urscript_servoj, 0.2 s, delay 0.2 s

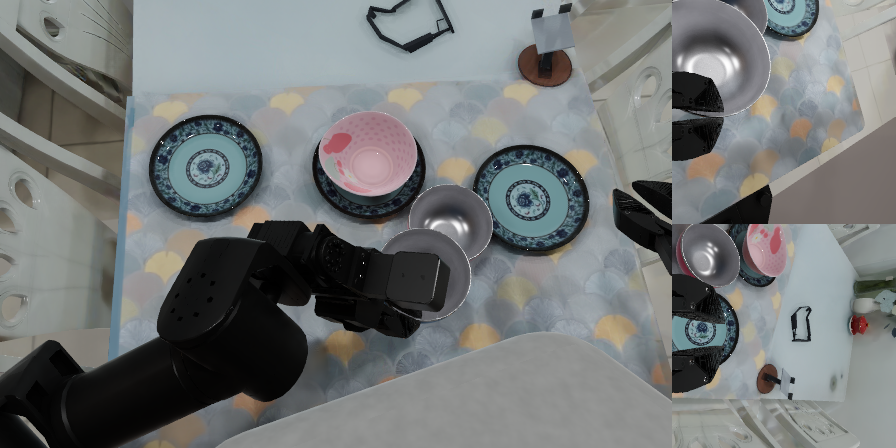R joints 21 -13 -30 -154 1 71 46, 387 -335 238, 80 21 -56, 28 -96 3, 22. L joints -30 26 -60 -126 -24 56 -76, 281 -81 138, -13 -56 -82, -95 32 -6, 4. Camera 146 28 870, 34 -3 -94, -8 -100 0
servoj([0.3621, -0.2289, -0.5281, -2.6824, 0.0112, 1.2364, 0.8043]) # right
rq_move(194) # right
servoj([-0.5217, 0.4550, -1.0403, -2.2041, -0.4256, 0.9796, -1.3311]) # left
rq_move(245) # left

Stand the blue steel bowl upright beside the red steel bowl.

rq_move(193) # right
servoj([-0.5323, 0.4044, -1.1257, -2.0817, -0.4081, 0.8108, -1.3154]) # left
rq_move(255) # left
